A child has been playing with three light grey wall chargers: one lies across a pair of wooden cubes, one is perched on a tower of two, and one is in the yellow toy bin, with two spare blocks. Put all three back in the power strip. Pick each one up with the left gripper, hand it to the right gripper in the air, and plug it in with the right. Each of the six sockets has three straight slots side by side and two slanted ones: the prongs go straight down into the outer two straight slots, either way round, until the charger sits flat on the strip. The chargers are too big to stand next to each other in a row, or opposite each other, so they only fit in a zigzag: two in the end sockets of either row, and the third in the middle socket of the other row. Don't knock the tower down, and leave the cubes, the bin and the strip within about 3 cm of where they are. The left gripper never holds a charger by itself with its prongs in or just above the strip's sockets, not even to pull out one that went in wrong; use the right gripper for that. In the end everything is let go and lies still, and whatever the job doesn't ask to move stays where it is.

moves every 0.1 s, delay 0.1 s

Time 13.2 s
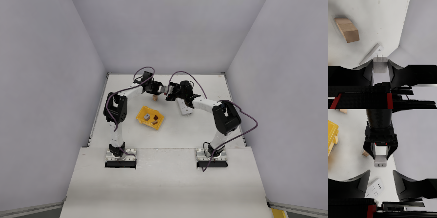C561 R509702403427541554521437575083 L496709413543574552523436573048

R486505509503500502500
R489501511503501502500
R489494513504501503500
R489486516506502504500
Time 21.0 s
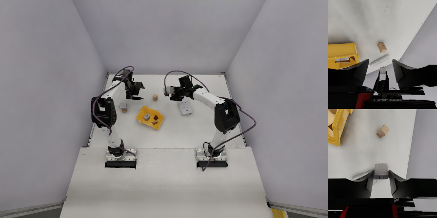C561 R522708397445576535497456590048 L457708401523591534512463592079

R526509494489498484490 L448507477485494508500
R527512492488498483490 L448510475484494508500
R527511492488498483490 L449514474482494508500
R527510493489497483490 L450517473481494509500
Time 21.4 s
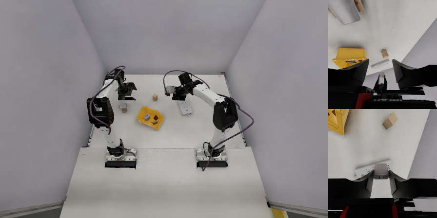C561 R527708395456586526490466594048 L442708399515595528506471596079

R528509493489497483490 L451519473480494508500
R528509492488497483490 L451519472480494508500
R529509491487498483490 L452518471480494508500
R528508491488498483490 L456517472481495507500
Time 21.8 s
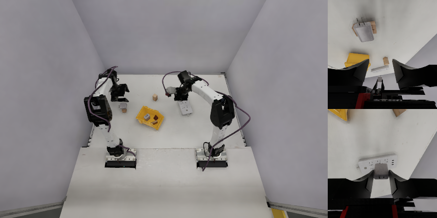C561 R534710393469594516483478596048 L426711396506598516498484599079

R527508490488498484490 L462516473482496506500
R524507491490498487490 L472514475484497505500
R522510493491498487490 L482516477487499503500
R520512494493499487490 L490518479489500502500
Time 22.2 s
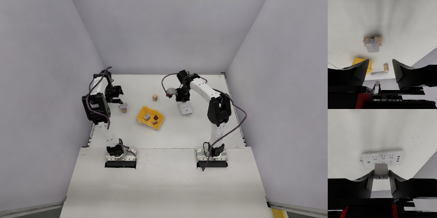C561 R539711391481598508480488597048 L417715394501600508493492599079

R518513496494499486490 L494519481491501502500
R515512496495499488490 L494520481491501501500
R511510498496499490490 L495520481491500501500
R508509499498499492490 L495516482491500501500
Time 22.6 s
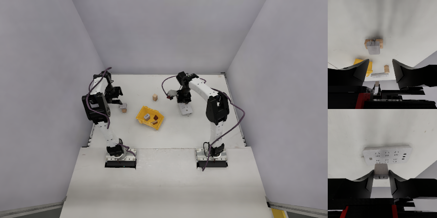C561 R543714390490599504480494598048 L417716394500600508494492600079

R505510499498499492490 L495514482492500501500
R503511499499499492490 L495513482492500501500
R502512498498499493490 L496513482491500501500
R501511498498499495490 L496513482491500501500
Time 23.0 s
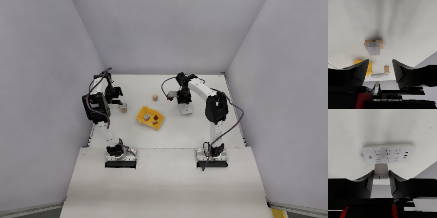C561 R544716390496600504479495598048 L417717394500600507494493600079

R502509498498500496490 L496511483492500500500
R502508498498500497490 L498508485493500500500
R502508498498500497490 L499504489495500500500
R501508497498500497490 L501500495
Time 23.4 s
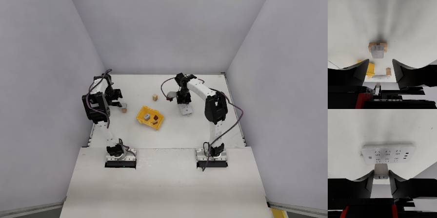C561 R544716390496600505478495597048 L416720390499600502493498600079

R501508497497500497490 L502499498
R501507497497500498490
R501505497
R502501498 L501499502
